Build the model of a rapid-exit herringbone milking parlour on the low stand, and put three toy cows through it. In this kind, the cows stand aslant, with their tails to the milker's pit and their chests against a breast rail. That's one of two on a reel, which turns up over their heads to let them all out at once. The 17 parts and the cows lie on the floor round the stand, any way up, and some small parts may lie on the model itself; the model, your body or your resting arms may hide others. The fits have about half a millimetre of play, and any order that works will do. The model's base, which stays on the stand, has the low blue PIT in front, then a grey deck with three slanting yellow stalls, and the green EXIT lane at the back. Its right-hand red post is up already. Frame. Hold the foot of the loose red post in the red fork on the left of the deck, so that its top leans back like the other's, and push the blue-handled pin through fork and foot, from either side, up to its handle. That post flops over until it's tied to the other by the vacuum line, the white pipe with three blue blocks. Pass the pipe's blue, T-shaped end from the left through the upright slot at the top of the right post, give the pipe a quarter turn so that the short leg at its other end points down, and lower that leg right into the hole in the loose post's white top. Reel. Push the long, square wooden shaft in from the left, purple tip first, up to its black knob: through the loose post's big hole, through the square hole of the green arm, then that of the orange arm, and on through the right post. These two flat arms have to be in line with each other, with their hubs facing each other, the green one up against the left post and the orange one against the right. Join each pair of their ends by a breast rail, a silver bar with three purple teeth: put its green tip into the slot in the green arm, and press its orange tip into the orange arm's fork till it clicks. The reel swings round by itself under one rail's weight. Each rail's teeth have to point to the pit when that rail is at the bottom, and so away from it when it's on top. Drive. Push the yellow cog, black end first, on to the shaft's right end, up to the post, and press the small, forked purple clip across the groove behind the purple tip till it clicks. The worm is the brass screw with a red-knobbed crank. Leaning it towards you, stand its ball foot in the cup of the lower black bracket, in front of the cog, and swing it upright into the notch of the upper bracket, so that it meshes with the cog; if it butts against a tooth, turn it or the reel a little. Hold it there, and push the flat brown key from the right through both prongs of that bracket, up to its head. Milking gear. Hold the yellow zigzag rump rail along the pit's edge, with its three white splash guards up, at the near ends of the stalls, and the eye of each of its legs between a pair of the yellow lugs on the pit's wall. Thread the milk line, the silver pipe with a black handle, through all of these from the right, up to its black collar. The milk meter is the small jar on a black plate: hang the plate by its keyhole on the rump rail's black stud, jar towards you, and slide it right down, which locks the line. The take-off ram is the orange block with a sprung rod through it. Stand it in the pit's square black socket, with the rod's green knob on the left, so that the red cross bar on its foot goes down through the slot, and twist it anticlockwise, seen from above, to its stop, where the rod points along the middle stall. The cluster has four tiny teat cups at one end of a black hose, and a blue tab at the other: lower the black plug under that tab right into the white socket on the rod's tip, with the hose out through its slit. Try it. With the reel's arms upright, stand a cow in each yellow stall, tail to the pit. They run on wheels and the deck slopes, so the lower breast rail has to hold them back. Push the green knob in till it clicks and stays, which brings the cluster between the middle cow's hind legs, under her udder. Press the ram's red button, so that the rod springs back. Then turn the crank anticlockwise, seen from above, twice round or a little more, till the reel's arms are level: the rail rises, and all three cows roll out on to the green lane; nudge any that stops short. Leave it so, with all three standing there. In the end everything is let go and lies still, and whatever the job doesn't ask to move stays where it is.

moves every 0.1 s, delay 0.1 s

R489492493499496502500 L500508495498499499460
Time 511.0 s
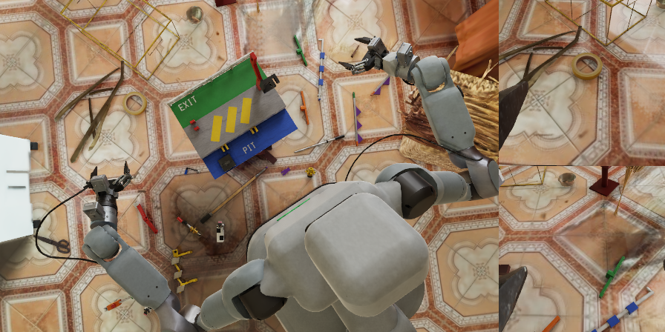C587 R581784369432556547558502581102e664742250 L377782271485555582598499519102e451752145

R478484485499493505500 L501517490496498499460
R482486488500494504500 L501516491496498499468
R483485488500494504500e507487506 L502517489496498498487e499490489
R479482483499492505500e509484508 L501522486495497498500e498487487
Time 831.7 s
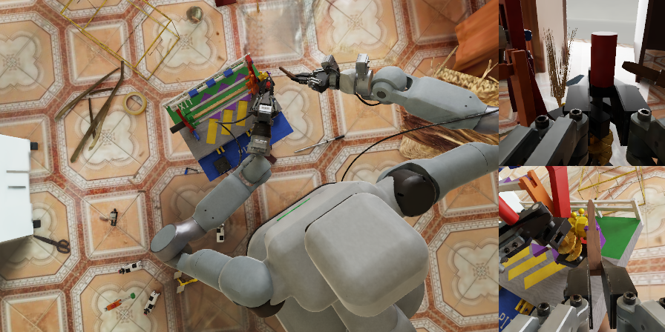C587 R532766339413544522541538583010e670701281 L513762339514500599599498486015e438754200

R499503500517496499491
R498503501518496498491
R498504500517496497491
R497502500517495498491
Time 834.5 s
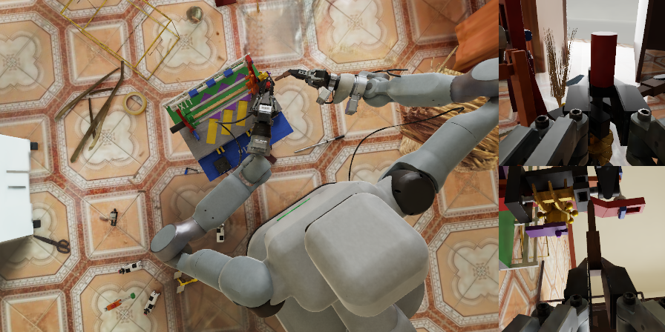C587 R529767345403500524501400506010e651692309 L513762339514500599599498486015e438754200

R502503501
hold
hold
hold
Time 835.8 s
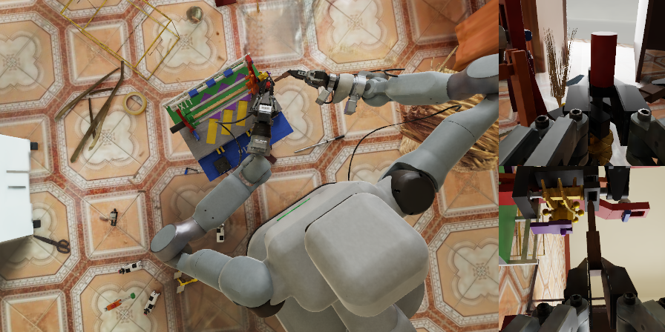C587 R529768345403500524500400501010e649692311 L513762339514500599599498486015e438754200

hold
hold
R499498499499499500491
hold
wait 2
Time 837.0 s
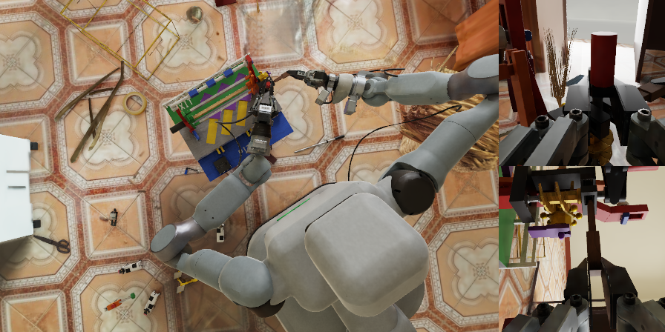C587 R528768344403500523500400502010e649692311 L513762339514500599599498486015e438754200

R495501497
R496499498
R498499499
hold
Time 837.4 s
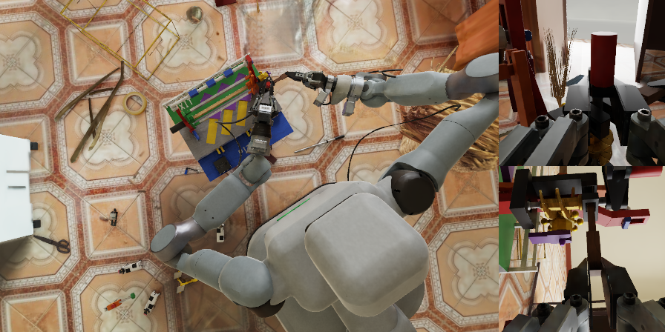C587 R527768343403500523500400502010e648692312 L513762339514500599599498486015e438754200

hold
R496500498
R494500497
R493499496
R495500497
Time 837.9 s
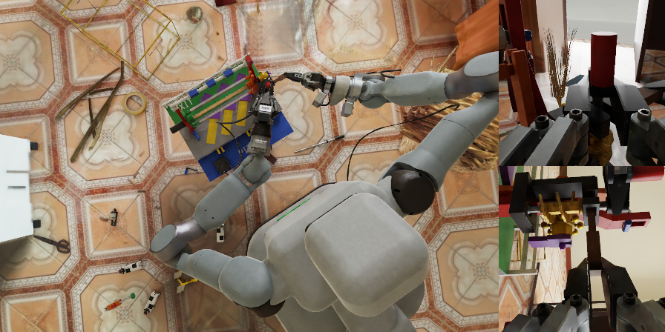C587 R526768342403500523500400502010e648692312 L513762339514500599599498486015e438754200

R496500498
R496500498
R496500498
R496500498
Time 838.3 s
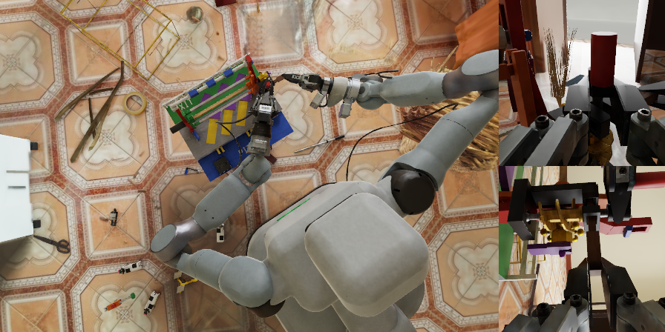C587 R524768341403500523500400502010e646692313 L513762339514500599599498486015e438754200

R497500499
hold
hold
hold
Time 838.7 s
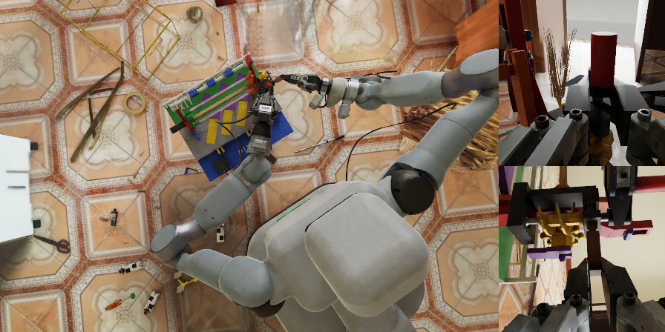C587 R523768341403500523500400502010e646692314 L513762339514500599599498486015e438754200

R498500499500500500507
R496500498
R496500498
R496500498
R496500497
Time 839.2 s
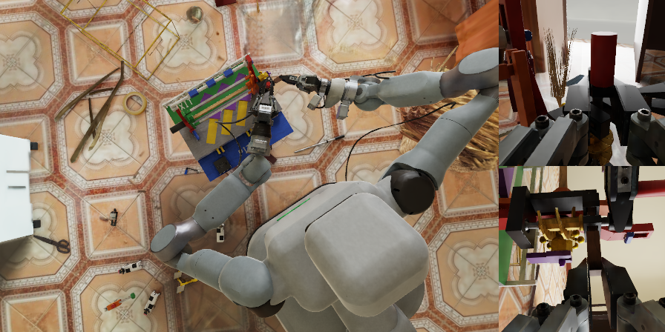C587 R522768340403500523500400502010e645692315 L513762339514500599599498486015e438754200

R495500497
R497500498
R499500499
R499500499
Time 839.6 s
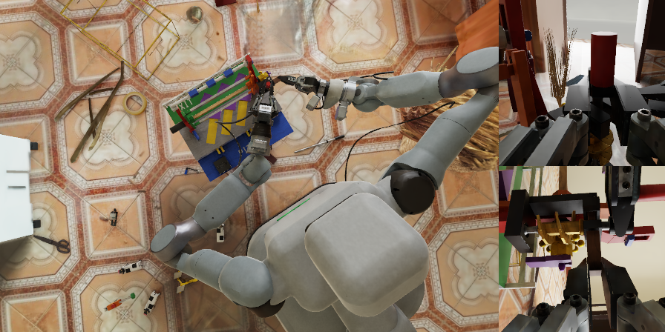C587 R521768340403500523500400502010e644692315 L513762339514500599599498486015e438754200

R499500499
R499500498
R499500498
R499500499
R499500499
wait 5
R499500499500500500514 L500500500500500500514
R499500499500500500509 L500500500500500500509
R500499500500500500505 L501504499499500500506
L502506499
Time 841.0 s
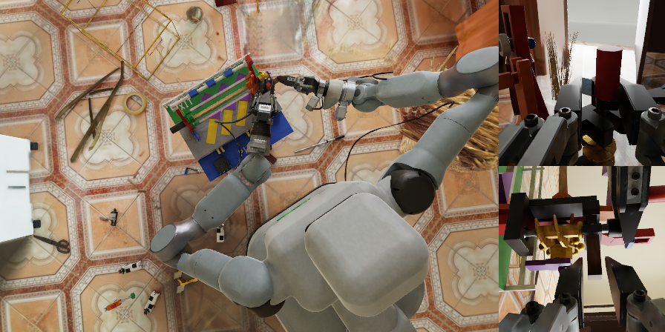C587 R520768339403500523500400502019e644692316 L512760339514498599599498486024e438754200

L502505499
L502504499
L501503499
hold
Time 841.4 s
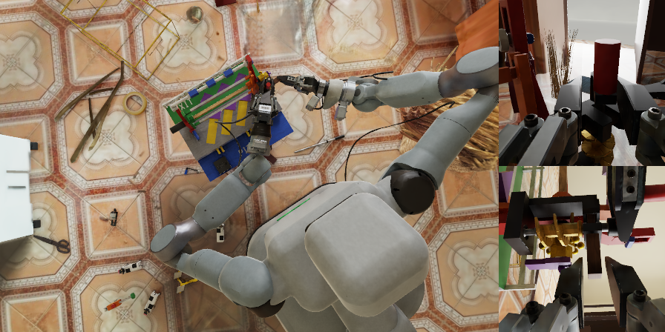C587 R520768339403500523500400502019e644692315 L513761339514499599599498486024e438754200

hold
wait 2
R508501498 L500495496
R515501496 L499490492
R511501499 L498492493
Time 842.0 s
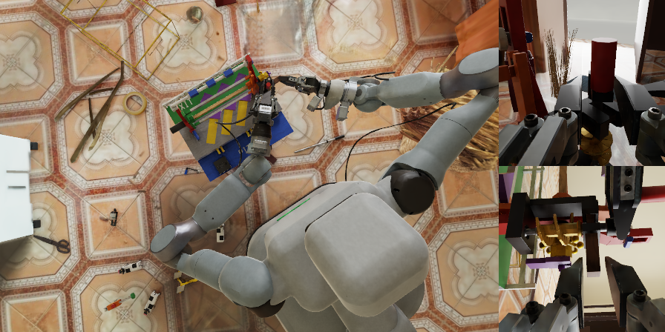C587 R522768339403500523500400502019e646692314 L513761338514500599599498486024e438754200

R509499499 L497492494
R510499498 L497492494
R511501499 L497491494
R506500500 L498494497
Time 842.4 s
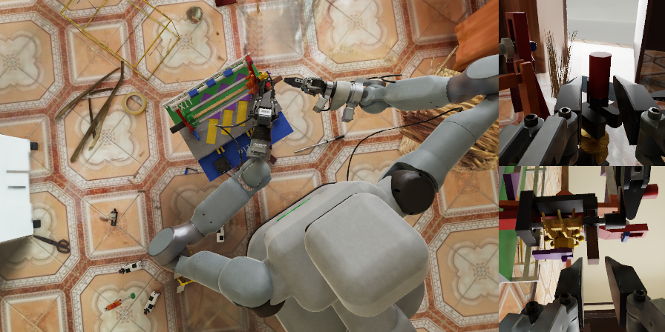C587 R527768338403500523500400502019e650692311 L513758335514500599599498486024e437752198

R505500500 L497495497
R506500499 L497494497
R507501499 L497493496
R507500499 L497493496501500500500
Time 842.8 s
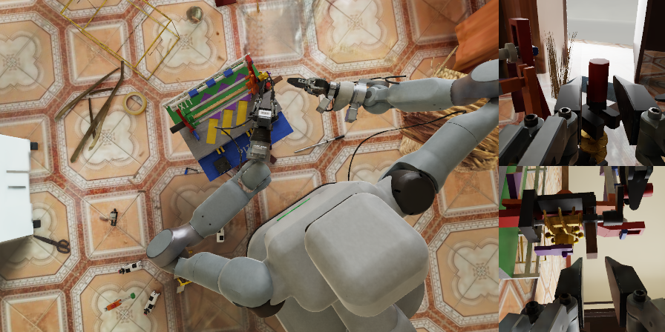C587 R529768338403500523500400502019e652692308 L513757334514500599599498486024e436752197

R507500499 L497494496
R504500500 L498495498
L499496499
L498498500
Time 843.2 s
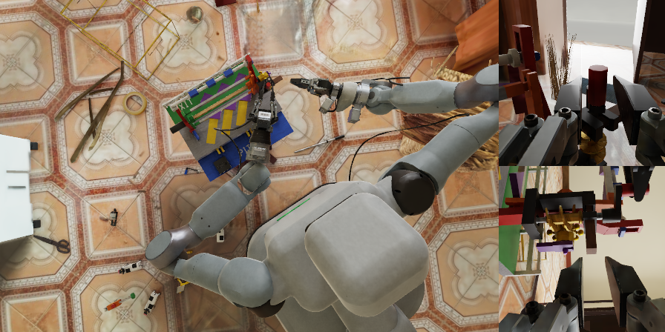C587 R531768337403500523500400502019e654693306 L512755333514499599599498486024e435751196

L497498500
L497498500
L498498500
hold
hold
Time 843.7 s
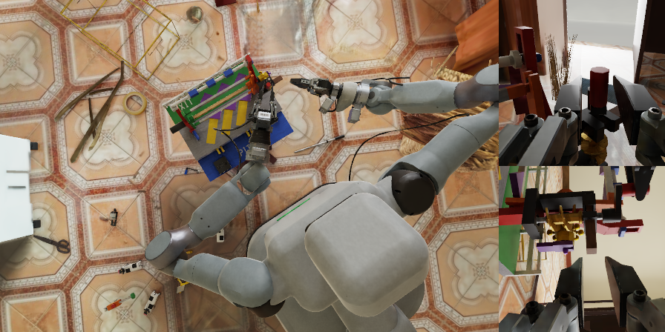C587 R531768337403500523500400502019e654693306 L512755333514499599599498486024e435751196

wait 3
L500500500500500500476
L500500500500500500476
L500500500500500500486
L500500500500500500488
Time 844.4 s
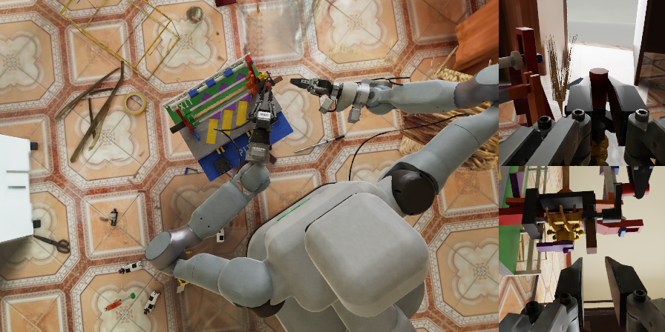C587 R531768337403500523500400502019e654693306 L512755333514499599599498486013e435751196

L500500500500500500488
L500500500500500500488
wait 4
L494500502
L488500503
L487500506
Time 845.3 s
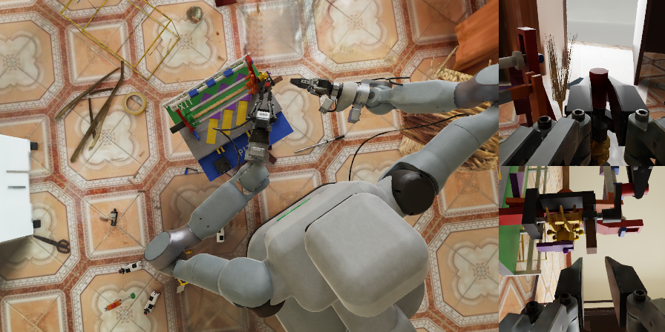C587 R531768337403500523500400502019e654693306 L511755333515499599599498485013e435750195

L490500508
L491500508
L494500504
L496500505
